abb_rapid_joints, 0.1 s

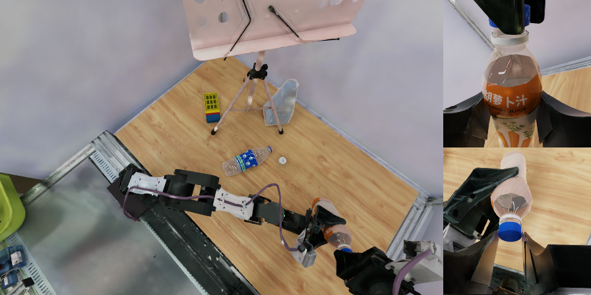R joints -6 72 81 -64 -17 -11, 282 -292 254, 58 23 -78, 22 -97 -12, 29. L joints -60 142 92 69 9 39, 341 -278 183, 35 -88 31, -62 -47 -63, 52. Camera 151 -2 750, 24 23 -94, 69 -73 0
T_ROB_R: MoveAbsJ [-5.8,71.5,80.6,-64.0,-17.3,-10.7], vmax, fine, tool0;
T_ROB_R: g_MoveTo 28.8;
T_ROB_L: MoveAbsJ [-60.1,142.4,92.4,68.5,8.7,38.9], vmax, fine, tool0;
T_ROB_L: g_MoveTo 51.6;

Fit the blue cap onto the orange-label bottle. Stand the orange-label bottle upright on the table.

T_ROB_R: MoveAbsJ [-11.2,72.6,78.6,-63.3,-22.4,20.4], vmax, fine, tool0;
T_ROB_R: g_MoveTo 0.0;
T_ROB_L: MoveAbsJ [-60.5,142.5,92.5,69.7,8.6,38.9], vmax, fine, tool0;
T_ROB_L: g_MoveTo 11.9;
